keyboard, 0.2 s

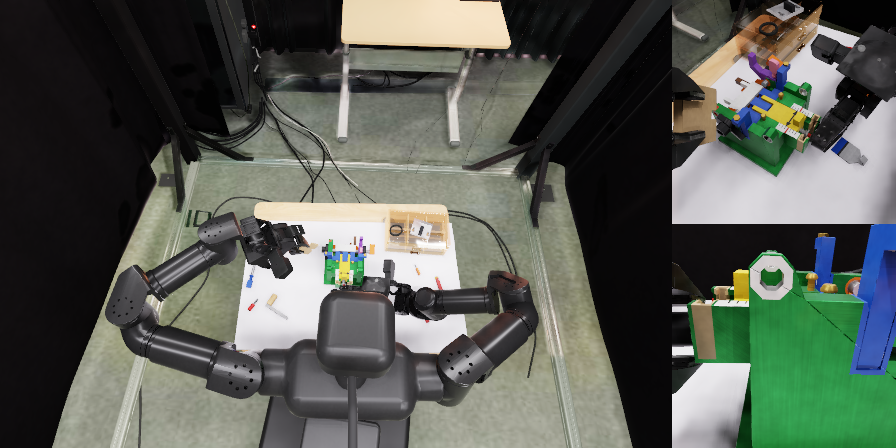R 39 1268 390, -89 39 22, 40 92 -2, 35. L -96 1082 481, 57 81 18, -71 59 -38, 23. Camera 1337, 1 89 46, 100 -1 0

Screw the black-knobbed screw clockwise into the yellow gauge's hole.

R> a1 r1 s1 l8 L> x23
